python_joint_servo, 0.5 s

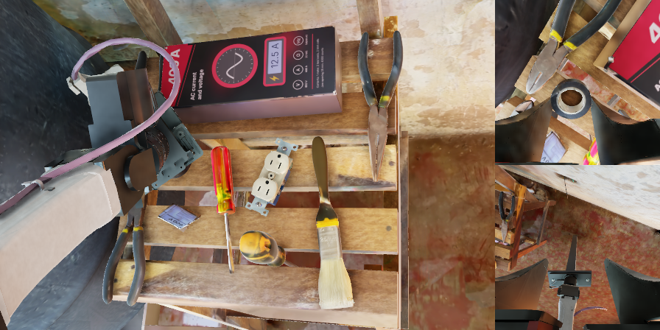R joints -10 85 110 -88 -5 -9, 271 -349 316, 44 0 -90, 0 -100 -1, 87. L joints -16 93 42 -9 -18 -27, 324 256 19, 54 16 -83, 27 -96 -1, 55. Camera 6 12 685, 37 19 -91, -25 -92 -29
right.servo_j([-0.181, 1.492, 1.913, -1.537, -0.085, -0.152])
right.gripper.move(0.087)
left.servo_j([-0.278, 1.616, 0.727, -0.154, -0.309, -0.467])
left.gripper.move(0.055)

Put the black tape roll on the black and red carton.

left.servo_j([-0.281, 1.495, 0.875, -0.427, -0.312, -0.472])
left.gripper.move(0.014)
